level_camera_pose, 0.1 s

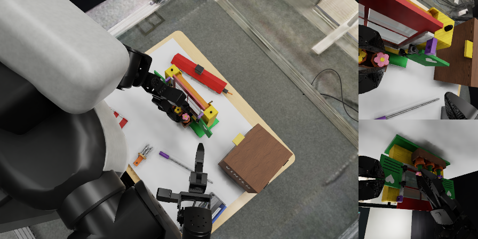R 76 970 150, 11 34 93, 4 -94 34, 0. L 22 1032 278, 52 80 -29, -56 6 -83, 28. Camera 1142, 0 97 25, 100 0 0
R519742288511534593504406534000 L505758319552580471444506417028

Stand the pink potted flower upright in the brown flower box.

R519743288 L505760319552580471444506418021
